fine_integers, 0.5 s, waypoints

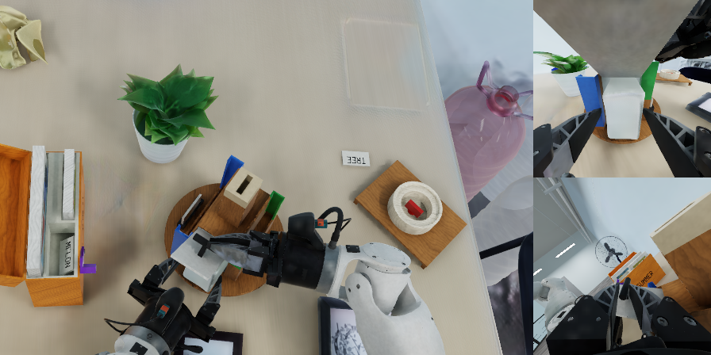R 396 43 188, 26 96 -2, 73 -21 -65, 15. L 394 62 82, 78 -55 -29, -58 -82 0, 66. Camera 11 193 1170, 45 -21 -87, -9 -98 19
39650,4303,18814,-15844,-4936,-8767,1487,39447,6235,8219,21570,-6917,16101,6576

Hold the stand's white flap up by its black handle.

39656,4301,18818,-15833,-4945,-8774,0,38559,6937,8089,21607,-6939,16059,6538
